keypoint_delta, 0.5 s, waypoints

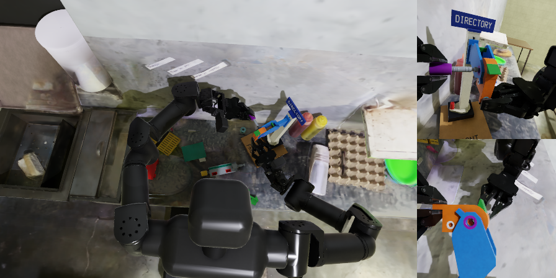R 221 1026 372, -43 1 90, 90 0 43, 8. L 196 962 463, 89 44 -10, -45 86 -22, 19. Camera 1284, 1 94 34, 100 -1 0

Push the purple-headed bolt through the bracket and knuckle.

R500500500508499503494499497 L502501494508484504491517496
